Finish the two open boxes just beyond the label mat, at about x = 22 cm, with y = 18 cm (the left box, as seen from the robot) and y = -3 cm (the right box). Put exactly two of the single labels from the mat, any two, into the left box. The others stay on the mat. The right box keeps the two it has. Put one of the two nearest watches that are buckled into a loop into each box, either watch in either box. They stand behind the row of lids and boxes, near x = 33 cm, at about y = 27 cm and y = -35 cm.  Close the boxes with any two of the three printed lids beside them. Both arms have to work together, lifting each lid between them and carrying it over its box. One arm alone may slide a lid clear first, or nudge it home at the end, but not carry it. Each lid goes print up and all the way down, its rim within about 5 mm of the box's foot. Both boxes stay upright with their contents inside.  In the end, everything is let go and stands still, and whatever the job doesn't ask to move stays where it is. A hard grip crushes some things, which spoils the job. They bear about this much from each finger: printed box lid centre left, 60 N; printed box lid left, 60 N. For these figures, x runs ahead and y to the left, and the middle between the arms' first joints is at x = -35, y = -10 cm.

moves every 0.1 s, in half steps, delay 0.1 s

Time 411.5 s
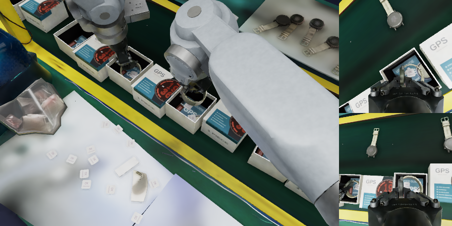C559 R510644351499593538578524443012e551560242 L471658384505596527529524408012e430507335

R505576493e482544495
R503564495e485538495
R497540500
R500526500
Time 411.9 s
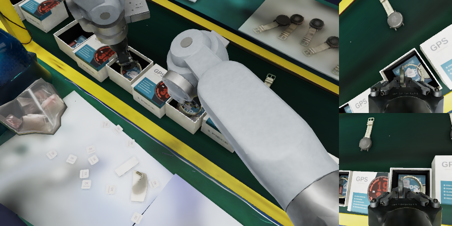C559 R510657351499593537578524442012e547566242 L471659384505596527530524408012e430507336

R501514499
R500508497
hold
hold
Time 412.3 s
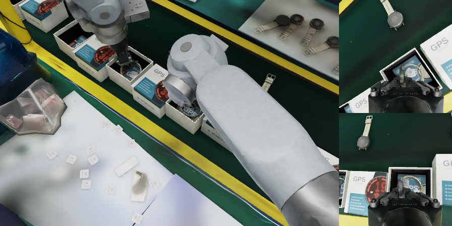C559 R510659351499593537578524442012e547567243 L471659384505596527530524408012e429507336

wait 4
R500500500500500500514 L500500500500500500514
R500500500500500500514 L500500500500500500514
R500500500500500500512 L500500500500500500512
hold
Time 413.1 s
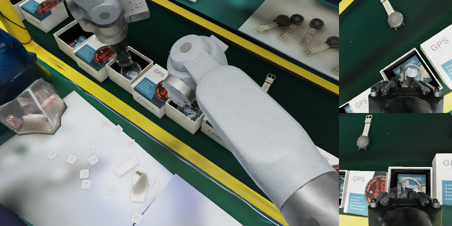C559 R510660351499593537578524442023e546567243 L471659385505596527530524408023e429507336

hold
hold
hold
R500482497 L500486497
R499464496 L499472496
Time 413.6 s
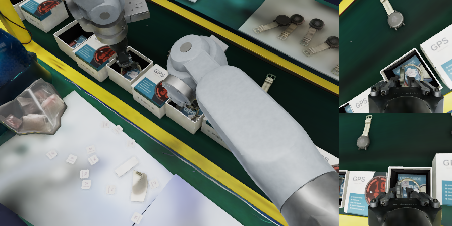C559 R510660351499593537578524442025e547567242 L471658384505596527530524408025e429506335

R496424493503500503500 L503446492
R496396490 L504430486499498499500
R462418475521506511490 L536446484496484493510
R423454461537512521490e534552409 L562476480492470488510
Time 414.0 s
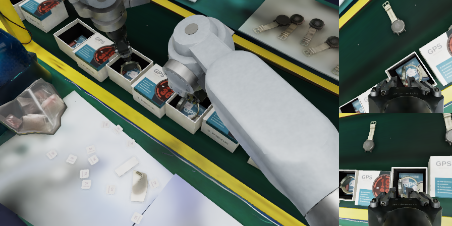C559 R509646349498592540576527441024e551565238 L472647383506596527533524409026e427500334

R393498440541512528484e517590386 L588494478490464482518
R384506442545514532489 L600498483491462481513
R401524467545514530488 L597500486491462481518
R420546488541512528495 L596500485493464483512e503546516
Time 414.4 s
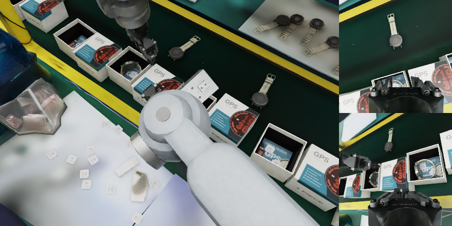C559 R492643343489573568562558448003e554578220 L488646379510597522559512420044e429503334

R446558505531512523500 L577500490494472487514e490548519
R469562514524512518500 L563502487491476487508
R483542517516508512500 L541500495495484491507
R491534508507506507500 L527498497499490496500e482530513
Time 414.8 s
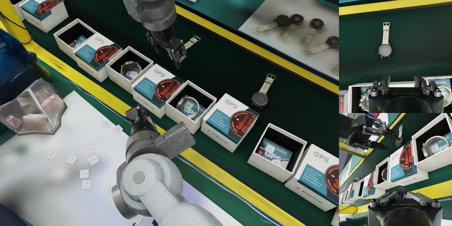C559 R481651345485553584548578460000e546592211 L502646377515597520574502433059e429510336

R501512507e484518491 L516500497e479526513
R501504501e491512492 L509502495
R504500502
hold
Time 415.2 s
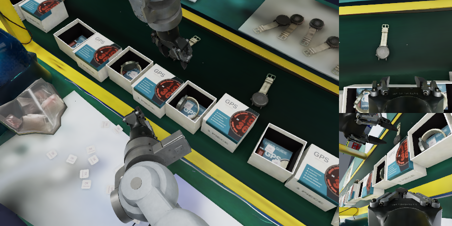C559 R480654346485550585546580461000e543596210 L505646377516597520576501435061e428514338

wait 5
R502502506 L499512499
R505504509 L499526499
R512506519 L500552497e489554512
R515506529 L501572499e491574514
